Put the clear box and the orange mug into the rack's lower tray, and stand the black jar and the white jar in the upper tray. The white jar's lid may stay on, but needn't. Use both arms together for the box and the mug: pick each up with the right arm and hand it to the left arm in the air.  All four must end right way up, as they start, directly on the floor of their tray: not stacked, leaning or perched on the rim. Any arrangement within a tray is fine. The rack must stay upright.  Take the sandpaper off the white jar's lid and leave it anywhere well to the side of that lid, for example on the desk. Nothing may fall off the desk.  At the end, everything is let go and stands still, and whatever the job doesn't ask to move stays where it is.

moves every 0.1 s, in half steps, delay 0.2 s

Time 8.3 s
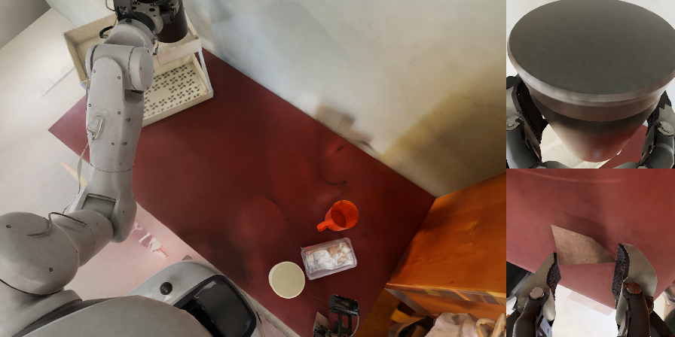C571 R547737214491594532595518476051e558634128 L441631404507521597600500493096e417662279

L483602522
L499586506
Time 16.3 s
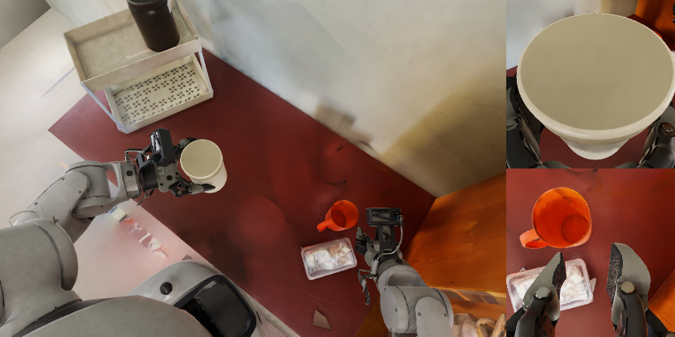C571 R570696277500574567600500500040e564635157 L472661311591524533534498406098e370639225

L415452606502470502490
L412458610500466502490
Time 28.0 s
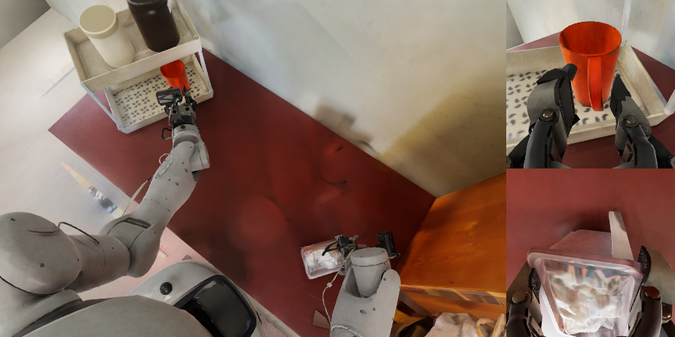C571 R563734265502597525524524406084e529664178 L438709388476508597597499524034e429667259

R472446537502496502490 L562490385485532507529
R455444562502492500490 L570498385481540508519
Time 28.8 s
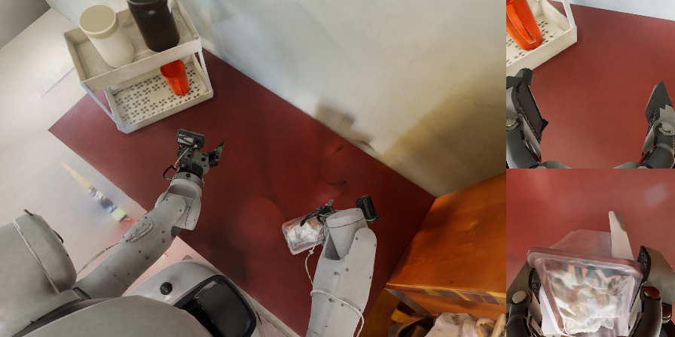C571 R546722286500597524535523409084e523658195 L465706343522530593596509475100e404661225

R441494573500490502490 L566500384480546511511
R455494553500492500490 L566498384479546509506
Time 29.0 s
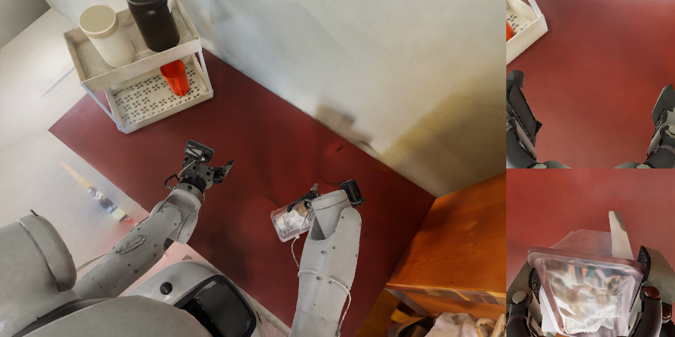C571 R538721295499597525539523411084e519653204 L472706332535538586591510459111e397658222

R480494527 L563498383480546511500
R492496510 L563496383480546511500
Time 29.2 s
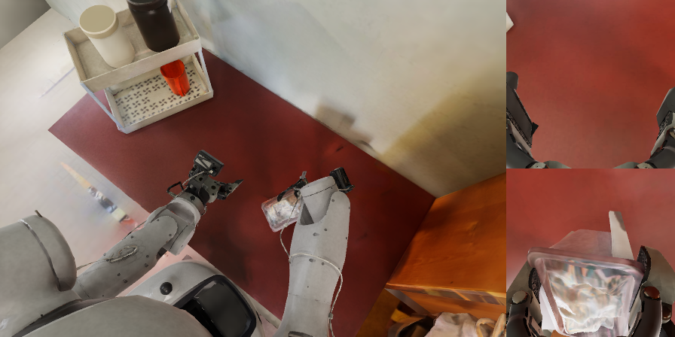C571 R533721302498597525542524412084e516647210 L479706320547546576582509443117e392655221

R504498501 L560498386479546509500
R504498501 L559496388479544509500
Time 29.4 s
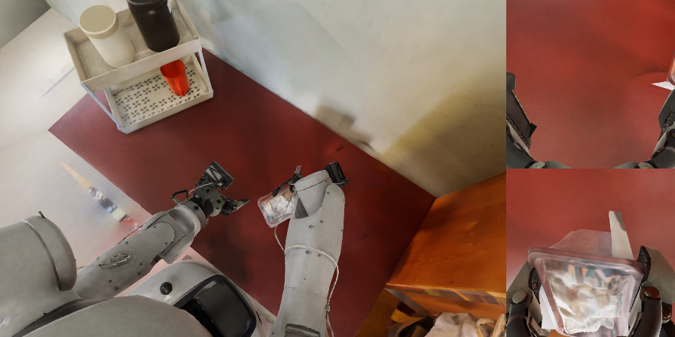C571 R531721304497597525544524413084e515645213 L486706308557553563571508430119e388653222

L546496414485534507500
L538494440490526502500
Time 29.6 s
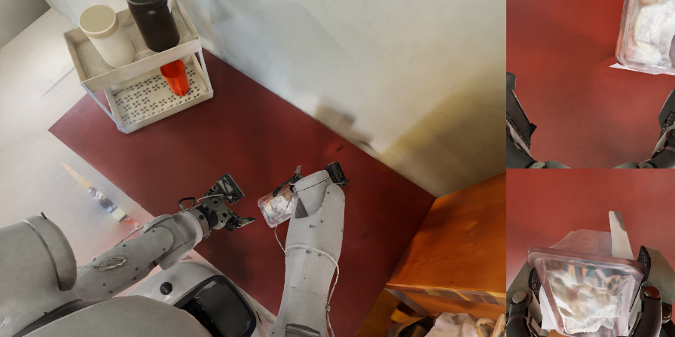C571 R531721304497597525544523413084e515644213 L492707295564560548558504419119e385652224

L520496471496512501500
L508496492
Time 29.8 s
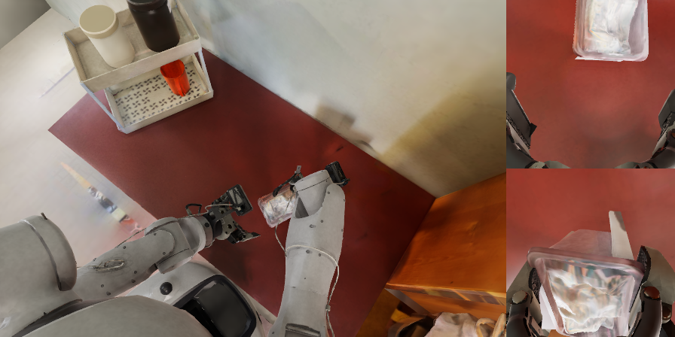C571 R531721304497597525544524413084e515644213 L496707287567564538548501412119e384652226

L502498500
L502498502
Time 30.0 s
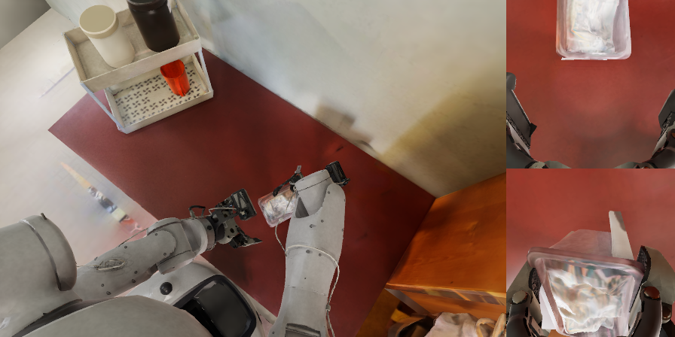C571 R531721304497597525544524413084e515644213 L497706285568564535545500411119e384653227

hold
hold
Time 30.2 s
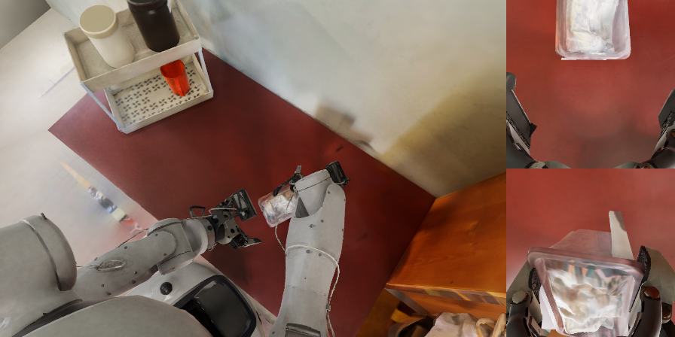C571 R531721304497597525543524413084e515644213 L497706285568564535545500411119e385653227

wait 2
L514510507
L530522516497498497500
L539530520497498497496
L542532523
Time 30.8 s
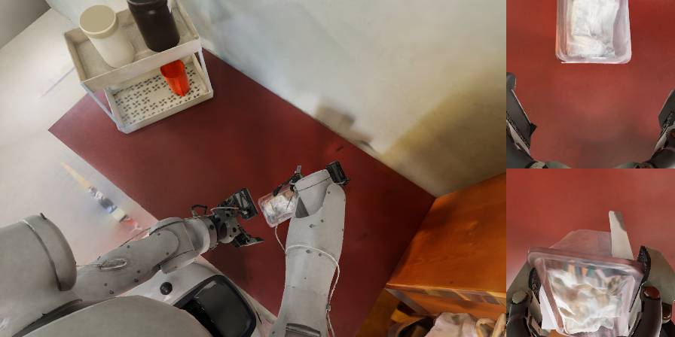C571 R531721304497597525543524413084e515644213 L499707286569564535546500411119e386654228

L542528523500498498494
L542524521
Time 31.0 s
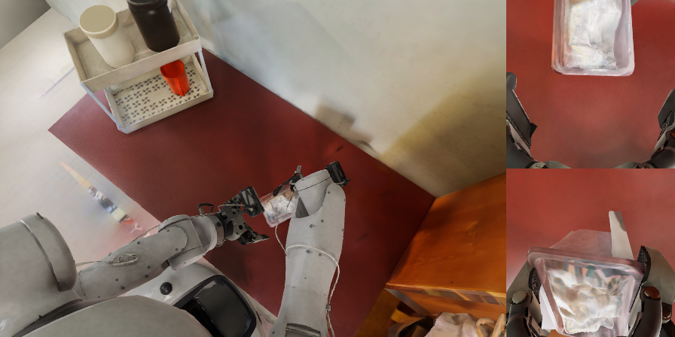C571 R531721304498597525543524413084e515644213 L503710288569564535546499411117e390657229

L539520518500500500495
L537518518
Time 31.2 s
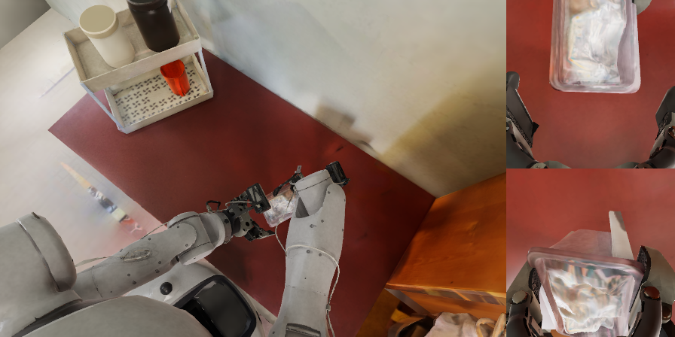C571 R531721304498597525543524413084e515644213 L507713290569563535547498412114e395660231

L523512511500500500460
L507506505500500500460
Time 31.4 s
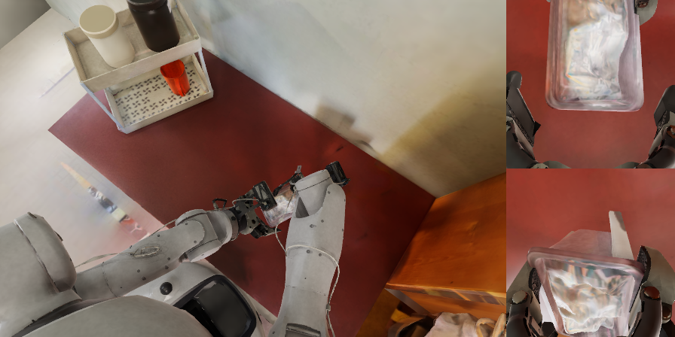C571 R531721304498597525543524413084e515644213 L511715292569563535547498412111e398662233

L500504500500500500460
L502504498500500500460
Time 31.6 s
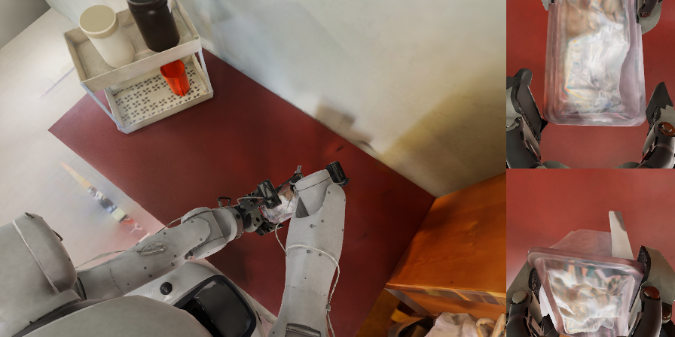C571 R531721304498597525543523413084e515644213 L513716293569563536547499412091e400663234

R498498500500500500537e512498499 L502504498498500500460
R498498500500500500537e512498497 L502504498498502500460
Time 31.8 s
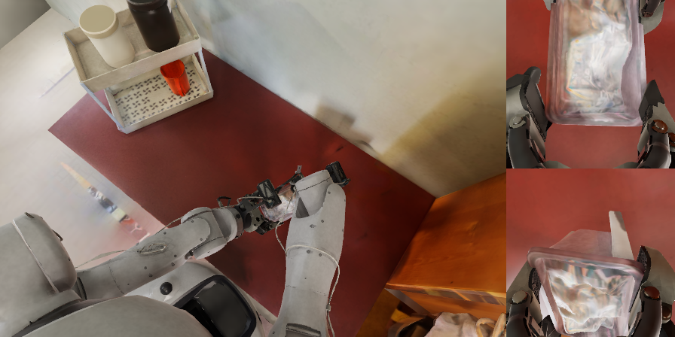C571 R531721304498597525543523413084e516644213 L513716293569563536547499412085e400663234

R502496500500498498531
R502496498500500500512
